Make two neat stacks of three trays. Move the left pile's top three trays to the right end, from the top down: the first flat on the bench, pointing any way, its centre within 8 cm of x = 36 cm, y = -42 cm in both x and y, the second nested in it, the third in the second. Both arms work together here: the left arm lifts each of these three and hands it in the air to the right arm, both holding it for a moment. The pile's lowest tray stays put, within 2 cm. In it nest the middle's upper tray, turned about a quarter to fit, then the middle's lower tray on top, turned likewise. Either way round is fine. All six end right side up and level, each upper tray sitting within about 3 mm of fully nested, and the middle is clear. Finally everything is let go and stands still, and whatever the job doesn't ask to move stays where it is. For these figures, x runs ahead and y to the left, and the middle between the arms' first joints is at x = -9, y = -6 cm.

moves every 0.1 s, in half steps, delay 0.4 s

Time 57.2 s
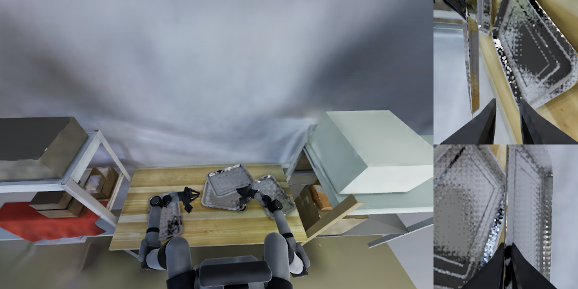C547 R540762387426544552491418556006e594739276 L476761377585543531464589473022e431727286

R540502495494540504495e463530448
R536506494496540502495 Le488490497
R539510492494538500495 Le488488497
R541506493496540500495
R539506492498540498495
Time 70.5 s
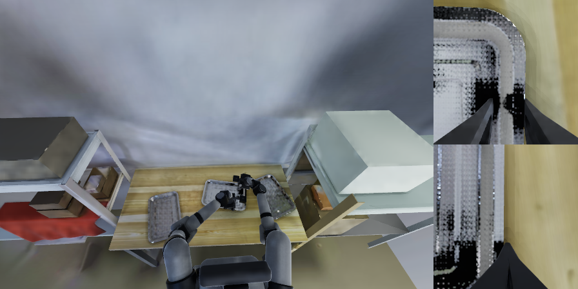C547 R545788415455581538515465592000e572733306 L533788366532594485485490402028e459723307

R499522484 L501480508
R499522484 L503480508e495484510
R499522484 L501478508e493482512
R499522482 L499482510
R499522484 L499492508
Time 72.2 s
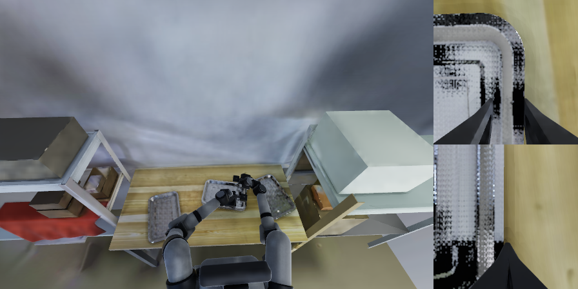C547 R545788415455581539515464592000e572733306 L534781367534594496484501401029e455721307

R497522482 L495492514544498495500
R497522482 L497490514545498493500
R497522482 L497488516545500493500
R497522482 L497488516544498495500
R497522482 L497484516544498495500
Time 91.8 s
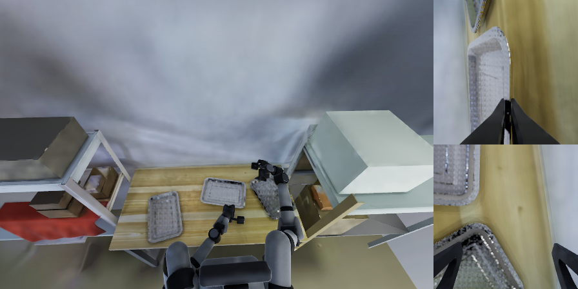C547 R571754416455582535514468594090e590722306 L532778368547545576492588453006e456748261

L500502496
hold
L502500496
hold
hold
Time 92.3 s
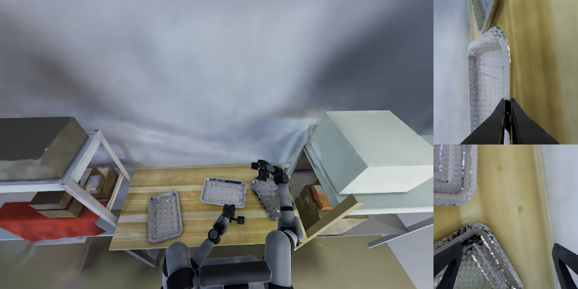C547 R571754416455582535514468594090e590722306 L532777367548545575492588453006e455748260

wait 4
L470496506500486500496
L439494510498472500496
L449498509498478500496
L445500511498476500496
L433494514498468500496
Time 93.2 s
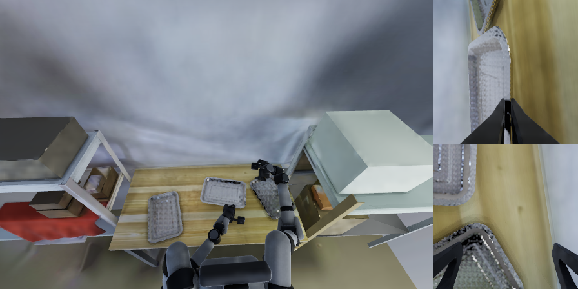C547 R571754416455582535514468594090e590722306 L530776367543545578495588452006e455748259

L443494512498474500496
L449496511498476498496
L437492514498470498496
L445490515498474498496
L447492515498476498496
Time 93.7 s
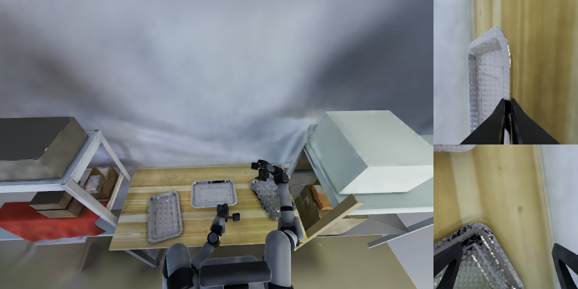C547 R571754416455582535514468594090e590722306 L517776368526547584506586450006e457749254

L435490516498470498496
L443492514500474500496
L449490513500476498496
L437490514498470498496
L443492512498474500496
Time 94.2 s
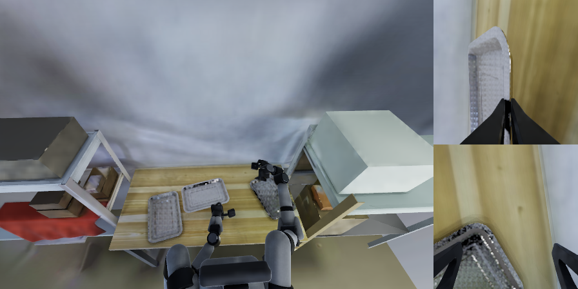C547 R571754416455582535514468594090e590722306 L504774371508549587517585450006e459750252

L447490513500474500496e528506504
L437490514498470498496
L443492512498474498496
L445496511498474498496
L435494514498470500496
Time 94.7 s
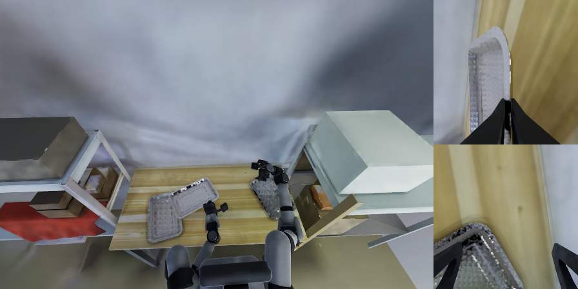C547 R571754416455582535514468594090e590722306 L492773373491550586528584454006e464751252

L445492515498476500496
L447486517500476500496
L437486516500468500496
L443488514500474500496
L447486517500476500496
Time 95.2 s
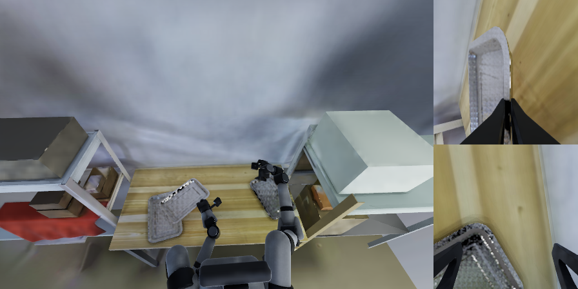C547 R571754416455582535514468594090e590722306 L476771375470553580541582460006e470752255

L435488516498470500496
L445488515500474500496
L449484517500476498496
L435488516498470500496
L445488515500476500496
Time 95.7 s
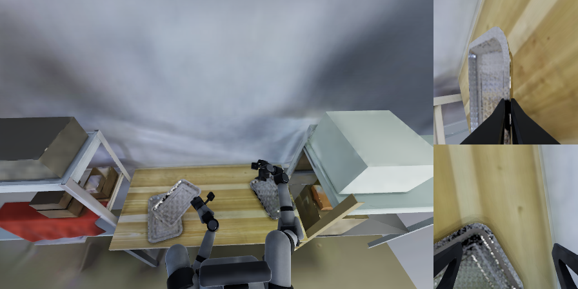C547 R571754416455582535514468594090e590722306 L462770377452554569549582470006e474752262

L453484515502478500496e522492539
L453490513498476500496
L445490513498474500496
L471488512500486500496
L477488511502490500496
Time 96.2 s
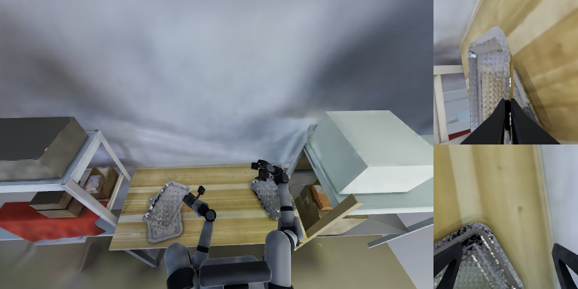C547 R571754416455582535514468594090e590722306 L451768379441555559555581478006e478751270

L474494506500488500496
L470494506500486500496
L477492509500490500496e521492523
L481492509500492500496e523492519
L482494507500492500496
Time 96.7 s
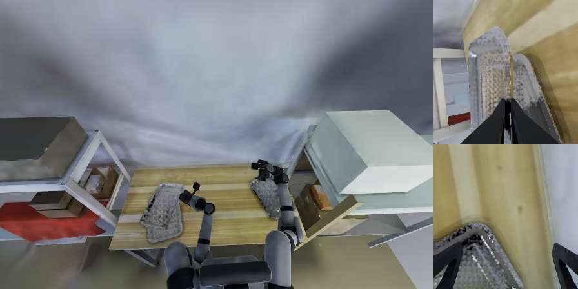C547 R571754416455582535514468594090e590722306 L442767380433557549558580486006e481749277

L484496507500494500496
L482492507500492502496
L486492507500494502496
L492492507
L492494503
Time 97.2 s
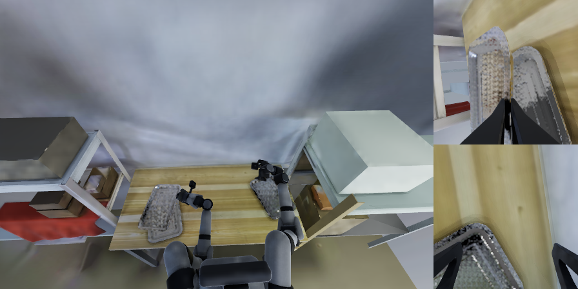C547 R571754416455582535514468594090e590722306 L438767381431558543560579490006e484748281

L494494502e510498503
L494494504e510498503
L496498502
L496498502
hold
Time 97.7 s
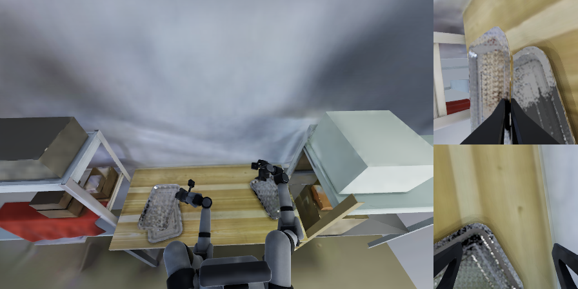C547 R571754416455582535514468594090e590722306 L437766381430558541560579491006e484747283

hold
hold
hold
hold
L496508500502486500496
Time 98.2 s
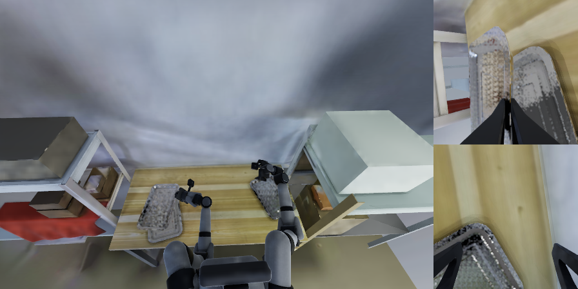C547 R571754416455582535514468594090e590722306 L436766381429557541560580491006e486747284

L494514498502472500496
L498518500502466496496
L500506506506468496496
L498508506506466498496e546446565
L500518504504466498496e542438567
L509528509502480494496
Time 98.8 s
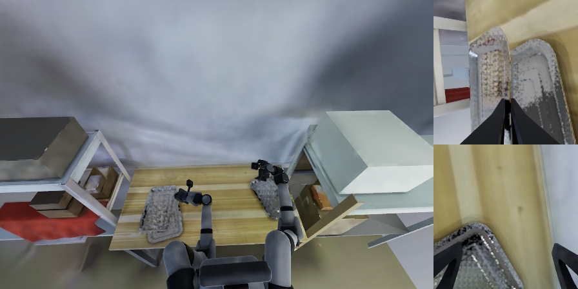C547 R571754416455582535514468594090e590722306 L434770380423556530559581500006e490743290

L513526517504496496496
L505522510
L502524504
L500506502500500498518e484506501
L498486506502500498518e480510497
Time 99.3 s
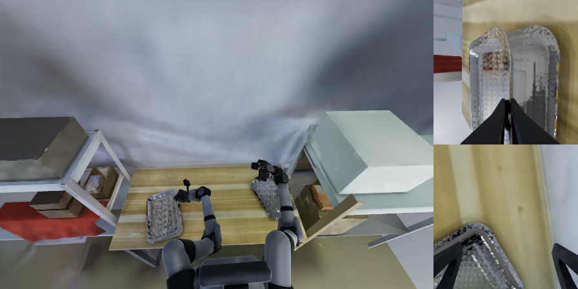C547 R571754416455582535514468594090e590722306 L433776380418556514558580515006e497734301

L500502504502500498514
L506526504502500494500
L522524507503500490500
L531510510503500486500
L537484512505506484500
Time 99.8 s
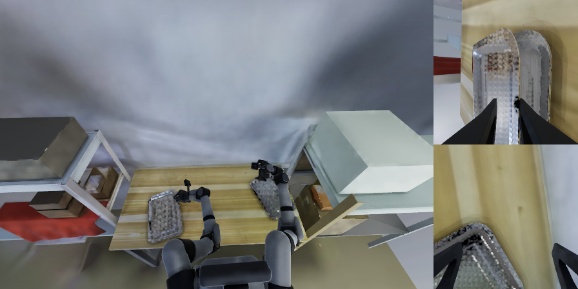C547 R571754416455582535514468594090e590722306 L433779380418556514557580515022e496733301

L537470512505512482500
L526446508501522490540
L506442492496528496540e403554454
L495440486496518500540
L487438489496506502535
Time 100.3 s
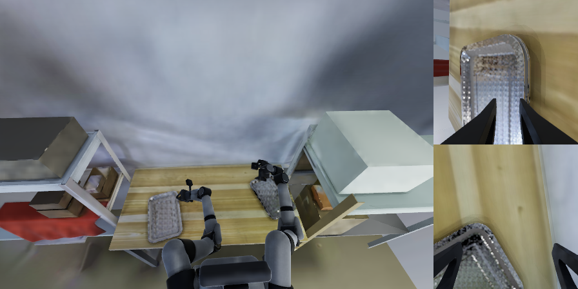C547 R571754416455582535514468594090e590722306 L440776384424562521565574516022e494735300

L492452503500500500523
L510486507502502496509e512496503
L512508503
L508512499
L506510498
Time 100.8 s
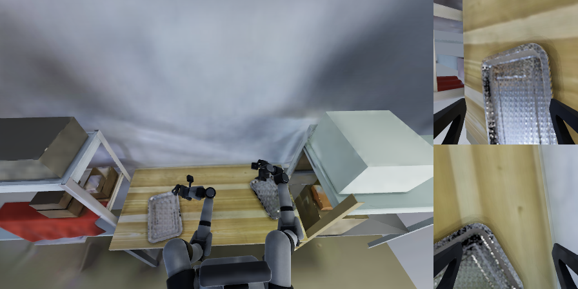C547 R571754416455582535514468594090e590722306 L439760382427562528566575507089e482740295

L506508498
L506508498
L504506500
L502504500
hold
hold
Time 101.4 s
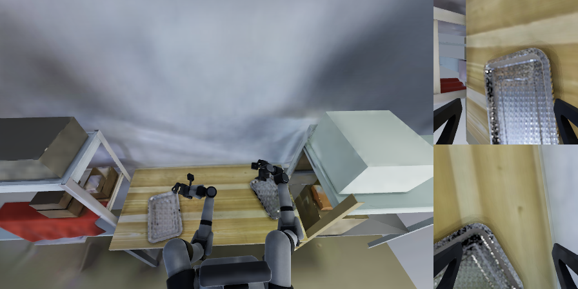C547 R571754416455582535514468594090e590722306 L440760383427563529567574506089e483740296

hold
hold
hold
hold
hold
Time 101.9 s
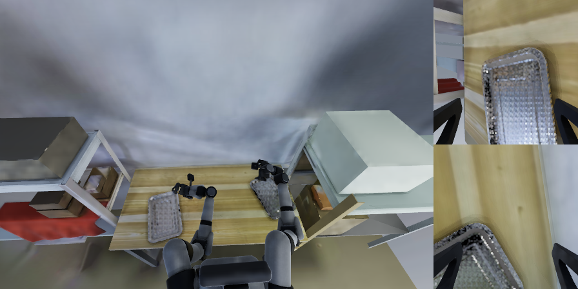C547 R571754416455582535514468594090e590722306 L440761383428564529568574506089e483740296

hold
hold
hold
hold
hold
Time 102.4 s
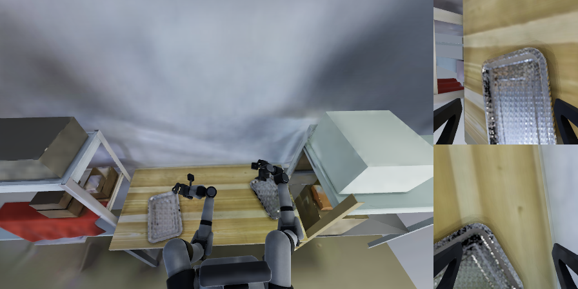C547 R571754416455582535514468594090e590722306 L441761383428564529568573506089e483740296

hold
hold
